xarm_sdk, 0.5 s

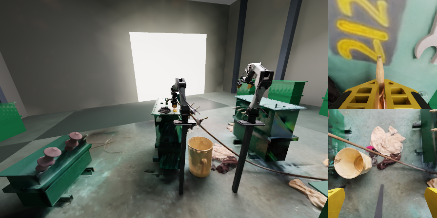R 278 -355 305, 46 1 -89, -1 -100 -2, 94. L 408 380 35, -2 0 -100, 14 -99 0, 4. Camera -1019 492 457, 96 1 -30, 2 -100 0
right.set_servo_cartesian([277.6, -355.3, 305.4, -178.8, -27.4, -1.4])
right.set_gripper_position(849)
left.set_servo_cartesian([407.9, 379.9, 34.7, -179.7, 1.2, 8.0])
left.set_gripper_position(35)

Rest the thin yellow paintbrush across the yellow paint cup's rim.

right.set_servo_cartesian([277.7, -355.2, 305.6, -178.8, -27.5, -1.4])
right.set_gripper_position(850)
left.set_servo_cartesian([405.3, 380.1, 67.2, -179.8, 1.1, 8.0])
left.set_gripper_position(282)
